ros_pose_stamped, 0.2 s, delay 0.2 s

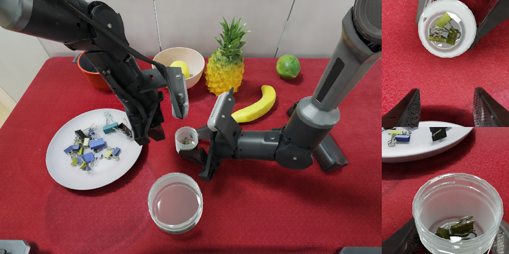R 265 -8 26, 30 85 -44, 94 -34 -1, 51. L 263 54 92, -1 -28 -96, -99 -14 5, 39. Camera -2 -22 458, 59 2 -81, 2 -100 -1
right_pose: {position: {x: 0.2654, y: -0.0078, z: 0.0258}, orientation: {x: -0.694, y: -0.486, z: -0.431, w: 0.310}}
right_gripper: {position: 0.0509}
left_pose: {position: {x: 0.2632, y: 0.0540, z: 0.0925}, orientation: {x: 0.749, y: -0.647, z: 0.088, w: 0.107}}
left_gripper: {position: 0.0390}

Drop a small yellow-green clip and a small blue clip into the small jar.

right_pose: {position: {x: 0.2654, y: -0.0078, z: 0.0258}, orientation: {x: -0.694, y: -0.487, z: -0.432, w: 0.309}}
right_gripper: {position: 0.0469}
left_pose: {position: {x: 0.2530, y: 0.1167, z: 0.0926}, orientation: {x: 0.688, y: -0.722, z: 0.044, w: 0.062}}
left_gripper: {position: 0.0387}
